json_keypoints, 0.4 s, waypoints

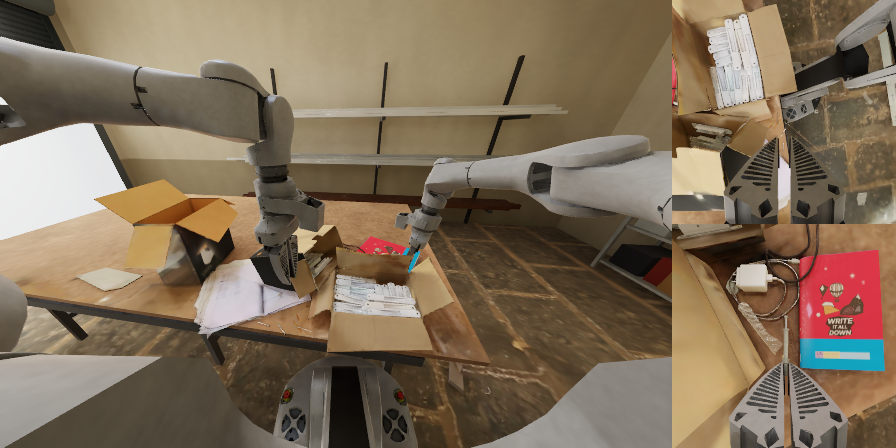R 361 -254 77, 4 13 -99, 82 -57 -4, 7. L 112 144 245, 0 0 -100, -96 29 0, 18. Base. Camera -242 24 566, 89 1 -45, 1 -100 0
{"right": {"points": [355.6, -269.3, 195.9, 350.1, -245.9, 77.6, 371.9, -261.1, 76.6]}, "left": {"points": [112.1, 144.0, 364.6, 94.1, 149.8, 244.6, 130.9, 138.6, 244.7]}, "base": [0.0, 0.0, 0.000]}

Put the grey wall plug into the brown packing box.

{"right": {"points": [318.5, -229.2, 298.2, 321.6, -212.3, 179.0, 340.3, -219.4, 180.1]}, "left": {"points": [112.4, 144.0, 364.5, 94.3, 149.8, 244.5, 130.7, 138.6, 244.5]}, "base": [-0.2, 0.0, 0.000]}
